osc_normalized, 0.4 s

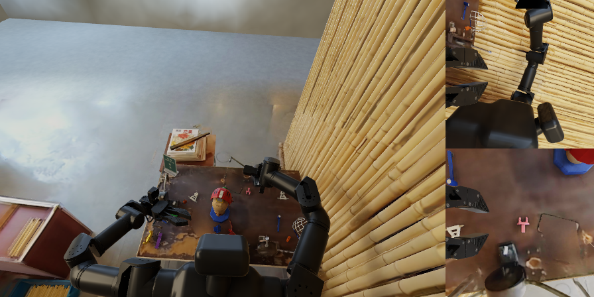R 594 -240 115, 10 -6 -99, 96 -24 12, 41. L 288 159 313, -33 -93 16, -89 36 28, 25. Camera -99 -3 1261, 66 1 -75, 5 -100 2

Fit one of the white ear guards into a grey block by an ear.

[0.029, -0.213, -0.077, -0.214, -0.012, 0.413, 0.22, 0.000, 0.000, 0.000, 0.000, 0.000, 0.000, 0.53]
